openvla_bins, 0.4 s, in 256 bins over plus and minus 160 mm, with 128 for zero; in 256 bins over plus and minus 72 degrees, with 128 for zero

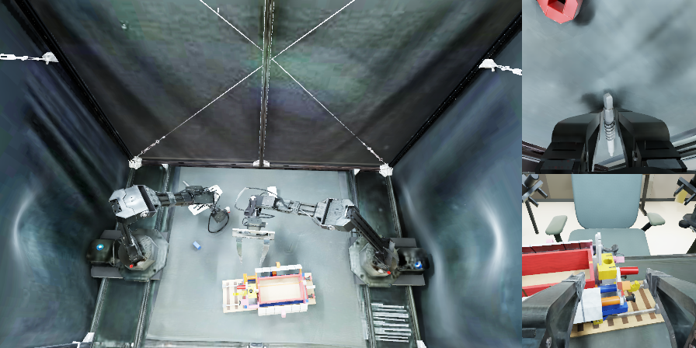R -34 309 1024, -7 94 -33, -100 -8 -2, 61. L -264 113 1303, -31 13 94, -72 61 -32, 10. Camera 1235, 2 -45 -89

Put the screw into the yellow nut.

128 128 128 128 128 128 251 128 120 112 128 127 128 0
